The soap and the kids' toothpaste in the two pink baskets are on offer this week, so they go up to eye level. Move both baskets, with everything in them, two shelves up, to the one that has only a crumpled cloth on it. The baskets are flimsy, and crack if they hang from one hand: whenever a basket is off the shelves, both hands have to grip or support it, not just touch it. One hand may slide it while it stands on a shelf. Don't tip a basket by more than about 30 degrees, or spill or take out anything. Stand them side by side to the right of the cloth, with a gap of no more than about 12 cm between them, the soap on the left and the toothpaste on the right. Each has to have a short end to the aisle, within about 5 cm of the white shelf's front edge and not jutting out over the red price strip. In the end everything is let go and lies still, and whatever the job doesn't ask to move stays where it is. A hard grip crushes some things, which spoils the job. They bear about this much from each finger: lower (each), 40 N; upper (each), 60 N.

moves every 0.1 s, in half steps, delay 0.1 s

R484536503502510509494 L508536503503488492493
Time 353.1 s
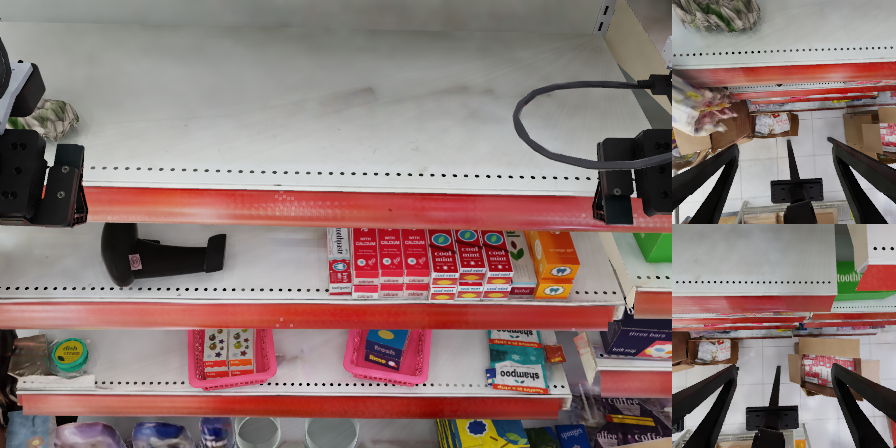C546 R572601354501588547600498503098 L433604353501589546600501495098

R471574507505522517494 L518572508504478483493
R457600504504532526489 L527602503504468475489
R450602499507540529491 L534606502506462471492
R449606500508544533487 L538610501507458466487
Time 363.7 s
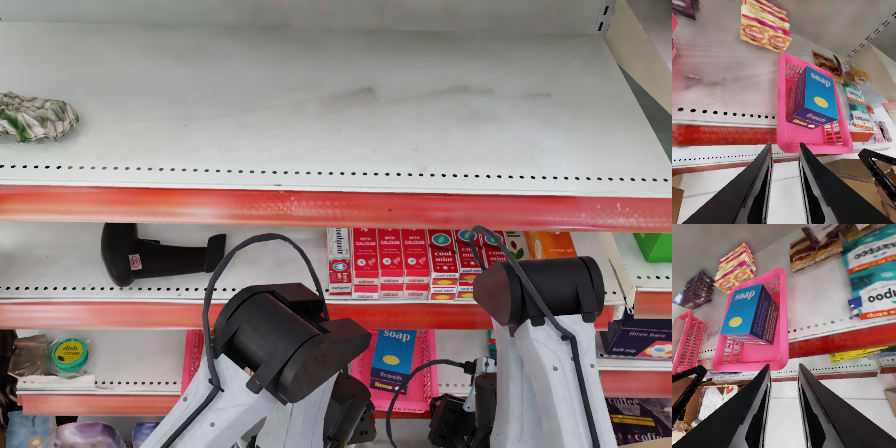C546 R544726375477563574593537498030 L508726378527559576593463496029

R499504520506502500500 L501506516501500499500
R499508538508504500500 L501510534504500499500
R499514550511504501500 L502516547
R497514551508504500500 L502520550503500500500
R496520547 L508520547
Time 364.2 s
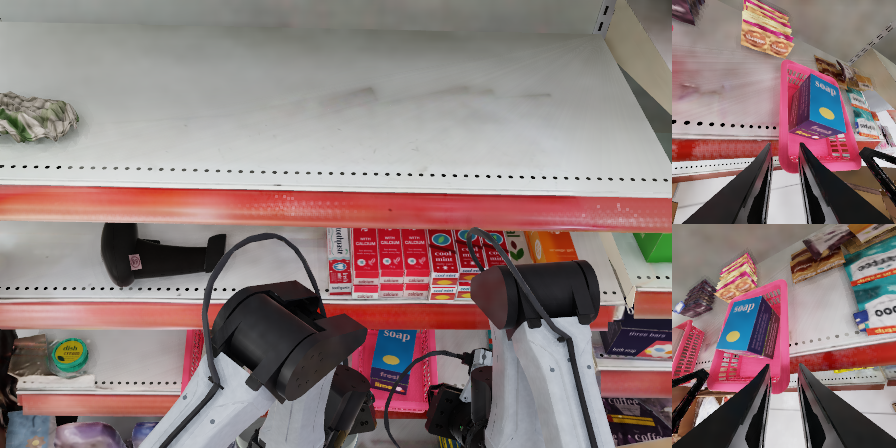C546 R544727382478558578593538498030 L508727384526557578593463497029

R496522547501504499500 L509520546501504499500
R497514530 L509514527
R499508511 L508508512
R501506499 L507504499499506499500
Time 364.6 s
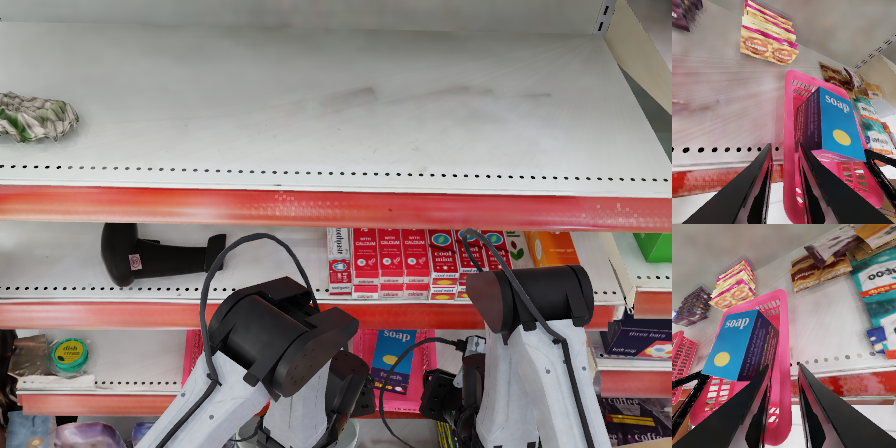C546 R544729389479556580593538498030 L508730391524555580593463497029

R500506497 L507504496497506497500
R500506497 L507504496497506497500
R500506497 L507504496497504497500
R499504499 L506504497
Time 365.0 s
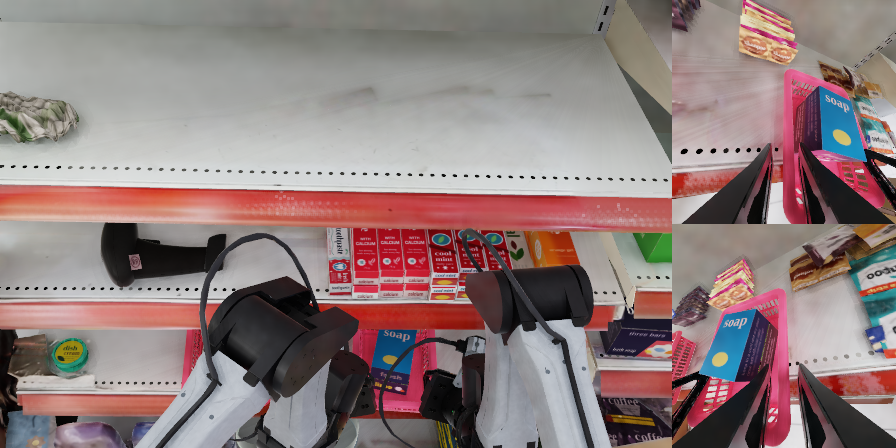C546 R544729389479557580593537497030 L509730391525556579593463496029

hold
hold
hold
hold
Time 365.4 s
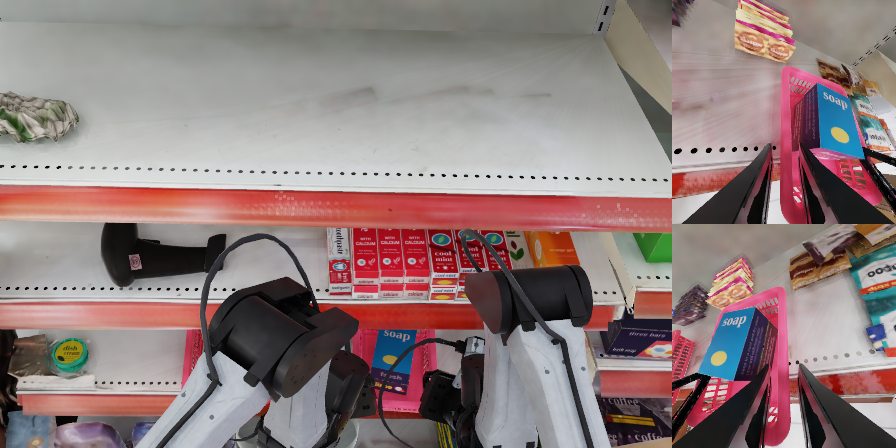C546 R544730388479557579593537497030 L510730391527556578593463495029

hold
R494502500500500500487 L506500500500500500487
R487502501500500500487 L513502499500500500487
R489502499500500500478 L511500498501500499478
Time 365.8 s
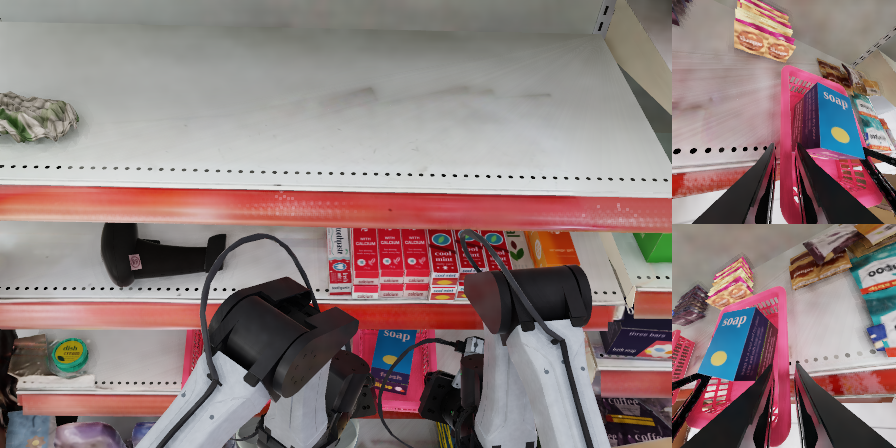C546 R543730389479557579593537497020 L510730391527556578593463495019

R494500500500500500483 L507500499501498499483
R504502499 L499504496500498500495
R504502499 L499504496
R504502499 L499502496
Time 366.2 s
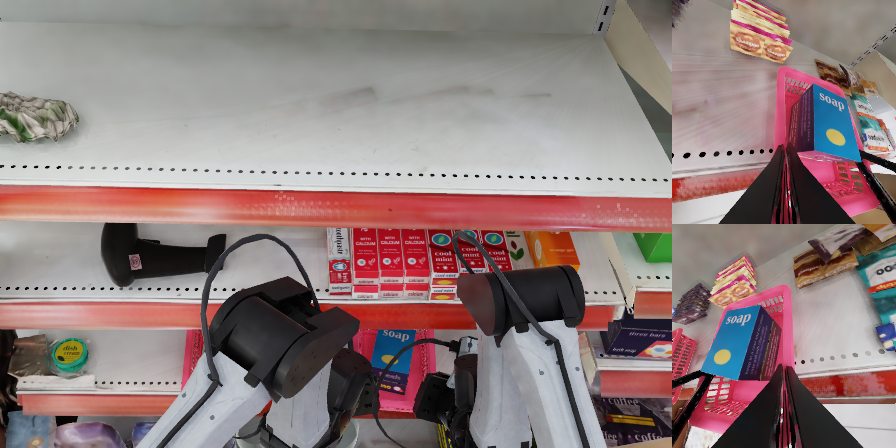C546 R542730389479557579593537498005 L511730392527556579593462494005

R504502499 L499502496
R504502499 L499504496
L499504496
L499504496
L499502496
L499504496
L497502497
L497502497
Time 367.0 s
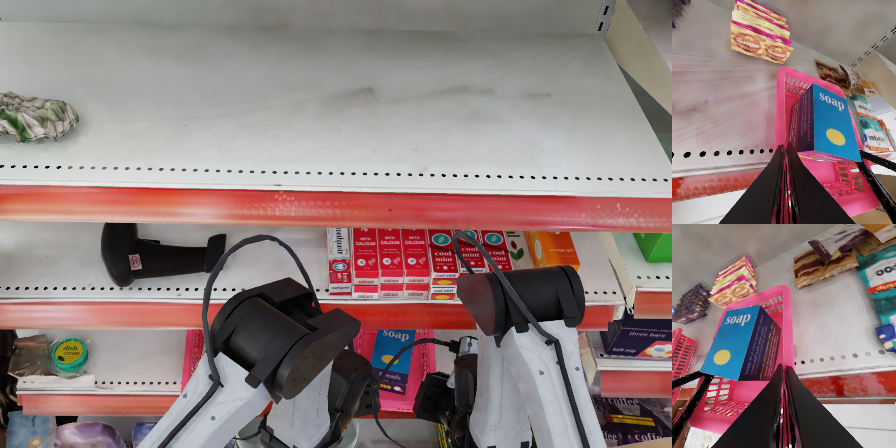C546 R542730389479557580593537498005 L511730392527555579593463495005

L497502497
L497502497
L497502497
L497504497
hold
L497502497
L499502499
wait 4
R500488482 L500490482
R499476466 L499476466
R485466438494498503497 L486466437494496500496
R471458426491496502497 L473456422490492501496
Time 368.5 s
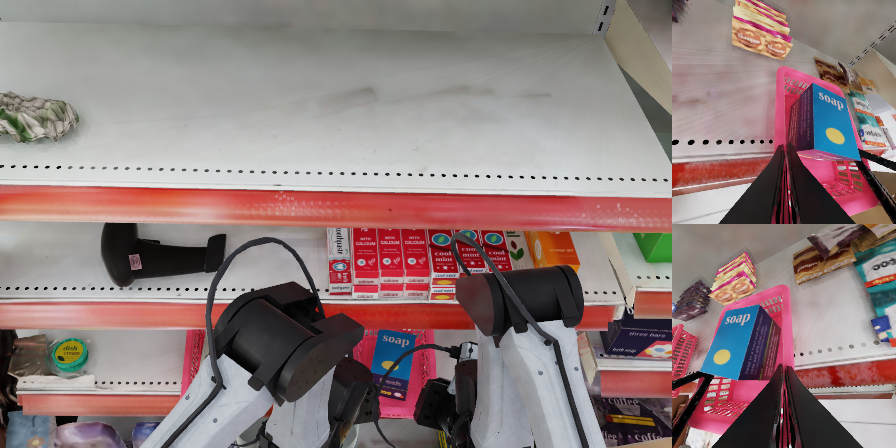C546 R542730384479559578593537498005 L511730387527556578592462495005

R453440421491494502497 L458440412489492499496
R444424424494496503497 L449424414492490500496
R440404433501500501497 L443404425499490499496
R438388446508502500497 L445388442507492499496
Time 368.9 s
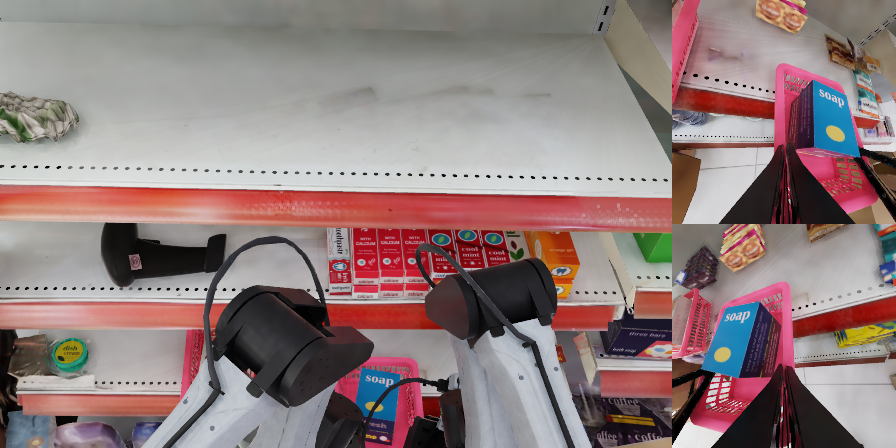C546 R533726364474568568593537498005 L502727366525567570593463502005

R438376456514506501497 L443374455514494498496
R440374457517508501497 L445372458516496499496
R451370455517510501497 L453370454516498499496
R460368453517512501497 L463366453516498499496
